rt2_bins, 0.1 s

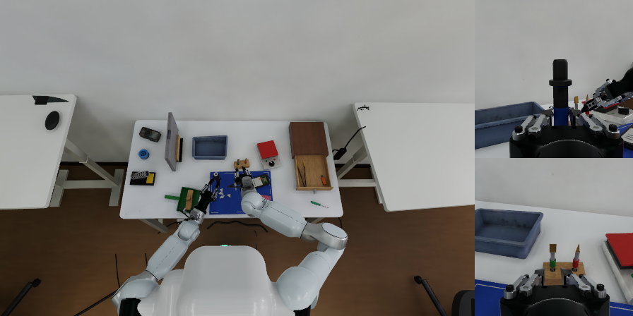R 593 -92 76, 80 15 -58, 18 -98 0, 28. L 523 25 107, 89 -46 0, -46 -89 0, 22. Camera 77 -47 1375, 40 -2 -91, -3 -100 2

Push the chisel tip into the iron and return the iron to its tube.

0 127 129 128 128 128 128 173 128 128 128 128 128 128 255
